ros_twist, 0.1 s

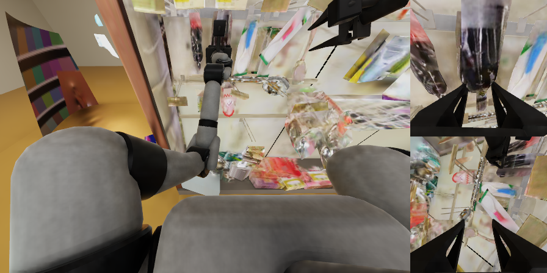R 501 -257 253, 74 35 -57, 52 25 82, 52. L 709 -11 193, 98 -17 13, -18 -98 1, 43. Base. Camera 65 61 289, 70 0 -71, -1 -100 0

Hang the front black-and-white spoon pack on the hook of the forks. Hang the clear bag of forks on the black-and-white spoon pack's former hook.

right_twist: {linear: {x: 0.000, y: 0.000, z: 0.000}, angular: {x: 0.00, y: 0.00, z: 0.00}}
right_gripper: {position: 0.051}
left_twist: {linear: {x: -0.001, y: 0.001, z: 0.004}, angular: {x: 0.00, y: 0.00, z: 0.00}}
left_gripper: {position: 0.038}
cmd_vel: {linear: {x: 0.000, y: 0.000}, angular: {z: 0.00}}
